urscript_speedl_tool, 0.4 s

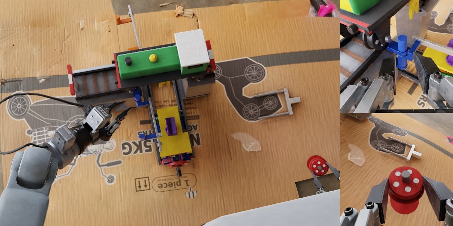R 414 1085 144, -30 45 84, 80 -35 48, 44. L -118 1019 304, 63 46 63, 70 4 -72, 23. Camera 1206, 0 96 27, 100 0 0

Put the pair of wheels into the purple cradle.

speedl(in_tool([0.075, -0.073, 0.044, 0.09, 0.19, -0.47]), a=5) # right
rq_move(255) # right
speedl(in_tool([0.000, 0.000, 0.000, 0.00, 0.00, 0.00]), a=5) # left
rq_move(199) # left
